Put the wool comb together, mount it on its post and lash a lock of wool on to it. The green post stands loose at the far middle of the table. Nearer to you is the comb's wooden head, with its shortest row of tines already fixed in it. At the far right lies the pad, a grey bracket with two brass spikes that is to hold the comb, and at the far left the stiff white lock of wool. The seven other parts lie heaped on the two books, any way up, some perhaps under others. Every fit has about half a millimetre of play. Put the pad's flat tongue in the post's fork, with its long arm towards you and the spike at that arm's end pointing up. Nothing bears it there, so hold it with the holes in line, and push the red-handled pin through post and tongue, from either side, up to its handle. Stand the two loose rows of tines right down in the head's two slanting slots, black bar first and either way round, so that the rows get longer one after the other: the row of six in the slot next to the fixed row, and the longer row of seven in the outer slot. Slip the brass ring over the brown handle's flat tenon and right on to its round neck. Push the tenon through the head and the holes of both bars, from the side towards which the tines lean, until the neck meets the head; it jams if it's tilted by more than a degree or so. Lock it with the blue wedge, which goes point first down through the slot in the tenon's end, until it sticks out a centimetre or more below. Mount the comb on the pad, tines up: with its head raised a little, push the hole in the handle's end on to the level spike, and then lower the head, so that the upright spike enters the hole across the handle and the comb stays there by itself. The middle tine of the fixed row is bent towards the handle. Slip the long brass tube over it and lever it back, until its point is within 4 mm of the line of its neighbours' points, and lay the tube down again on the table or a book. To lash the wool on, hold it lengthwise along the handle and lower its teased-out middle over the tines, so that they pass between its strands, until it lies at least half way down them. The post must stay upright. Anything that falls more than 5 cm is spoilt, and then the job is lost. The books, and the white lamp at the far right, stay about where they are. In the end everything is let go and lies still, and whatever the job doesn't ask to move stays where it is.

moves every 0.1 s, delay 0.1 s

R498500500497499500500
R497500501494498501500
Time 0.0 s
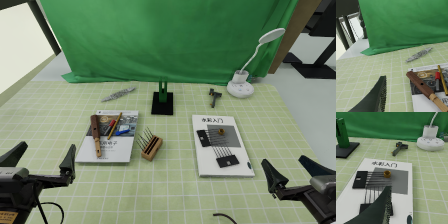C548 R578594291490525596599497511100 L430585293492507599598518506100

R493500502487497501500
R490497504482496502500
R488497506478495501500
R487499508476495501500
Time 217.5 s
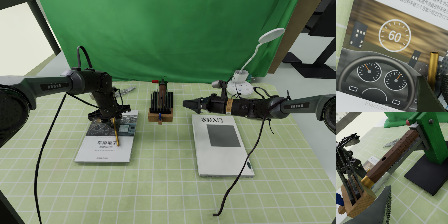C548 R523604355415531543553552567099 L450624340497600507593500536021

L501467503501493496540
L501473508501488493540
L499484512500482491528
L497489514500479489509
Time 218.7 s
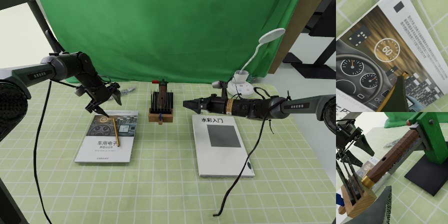C548 R523604355415531543553552567099 L446615354522597513553477582063

L491496517497479487500
L491497517497479487500
L490497517496479487500
L490497517496479486500
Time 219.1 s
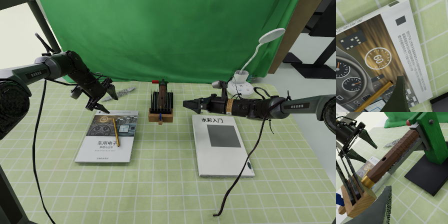C548 R523604355415531543553552567099 L442616360532593517528474592063

L489496517496479486500
L488496516496479486500
L487496516496480486500
L486497516496480486500
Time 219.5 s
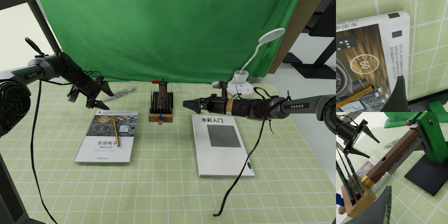C548 R523604355415531543553552567099 L438616366540589522501475597063

L485497516496480485500
L484497515496480485500
L483497515496480485500
L483497515496481485500
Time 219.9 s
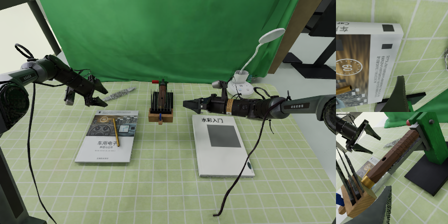C548 R523604355415531543553552567099 L432617371547583529475481595063

L482496514496481485500
L483496513496483485500
L487495509497487488500
L490495507498490490500
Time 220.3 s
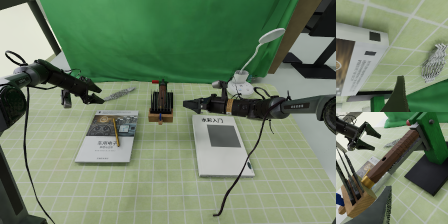C548 R523604355415531543553552567099 L425618375552577536454489588063

L493495506498492492500
L494495505498493493500
L494495505498494493500
L494495504499495493500
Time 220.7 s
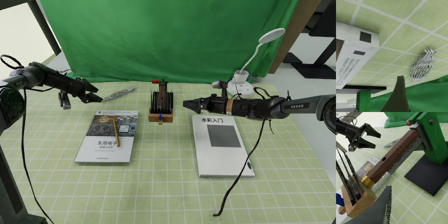C548 R523604355415531543553552567099 L422619377554574540446495584063

L494495504499495493500
L494495503499495494500
L496494502499496495500
L499494501499498497500
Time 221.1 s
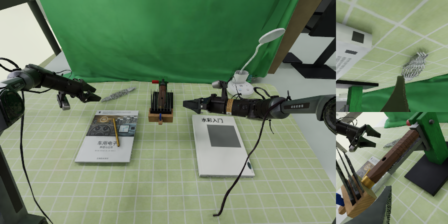C548 R523604355415531543553552567099 L420619378555572542440498580063

L501494501
L502494500
L502494500
L502494500
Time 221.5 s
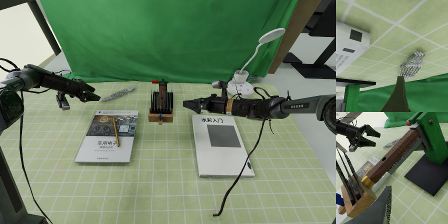C548 R523604355415531543553552567099 L419619378555572543439499580063

L502496499
L502498499
hold
hold
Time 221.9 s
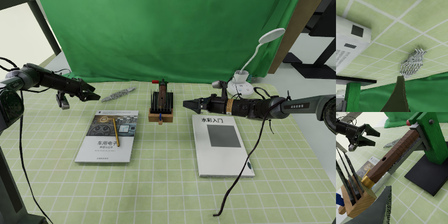C548 R523604355415531543553552567099 L420618378556571542440500580063

hold
L504503502501500500472
L507508505500500500472
L511515508500499500485
